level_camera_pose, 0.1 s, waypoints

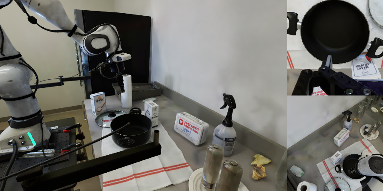R -120 274 784, 17 98 -3, -17 6 98, 89. Camera 564, 0 36 93, 100 0 0
R470568446517598497483506598089

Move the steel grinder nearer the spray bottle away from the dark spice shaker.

R482571435518598496488507599089
